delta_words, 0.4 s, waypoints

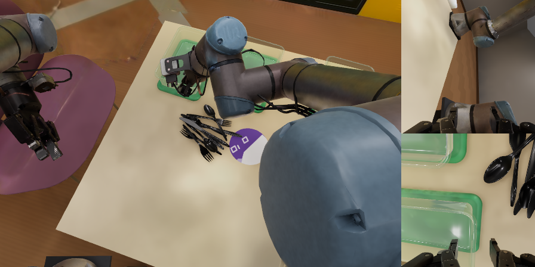R -47 677 487, -34 89 29, -34 17 -92, 46. L -339 581 218, 54 27 -80, -6 -93 -35, 46. Camera 769, 0 91 42, 100 0 0

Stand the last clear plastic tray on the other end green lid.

R right 3 up 16 near 2 tipaway 0 open 1 L right 0 tipaway 0 open 1
